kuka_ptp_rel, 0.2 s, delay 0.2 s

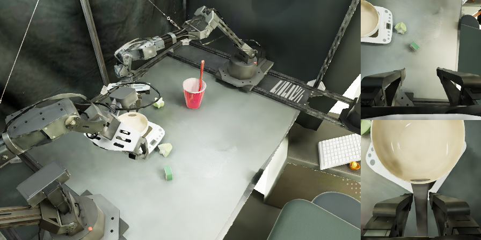R joints -22 46 -42 7 82 -60, 187 70 86, -10 13 -99, 78 62 0, 26. L joints -22 -52 43 4 70 -31, -60 280 241, -15 -48 -86, -96 -13 24, 54. Camera -383 514 751, 42 -55 -72, -79 -61 0

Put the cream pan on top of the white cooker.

R: PTP_REL {A1 0.00, A2 0.19, A3 0.76, A4 -0.04, A5 -0.94, A6 0.08}
R: GRIP(0.0)
